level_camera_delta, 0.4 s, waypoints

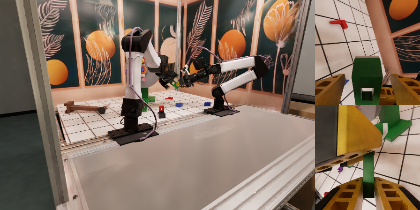R 137 174 1132, -86 45 26, 46 45 77, 13. L 100 158 1165, 47 44 77, 62 -78 7, 65. Camera 328, 0 26 96, 100 0 0

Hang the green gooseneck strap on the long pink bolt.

R500500500500500500487 L499500500500499500458
